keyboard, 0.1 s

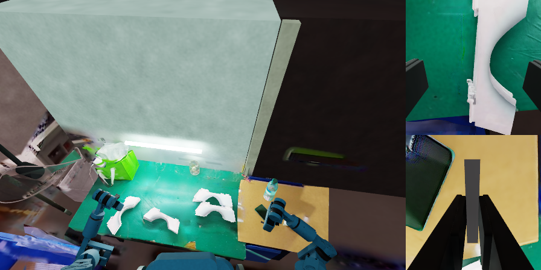R 377 1224 412, 1 100 0, -44 0 -90, 9. L -570 1184 516, -9 97 24, 90 18 -39, 72. Camera 1334, -1 72 69, 100 1 0

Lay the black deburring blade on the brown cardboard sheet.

R> d25 f2 s6 x9
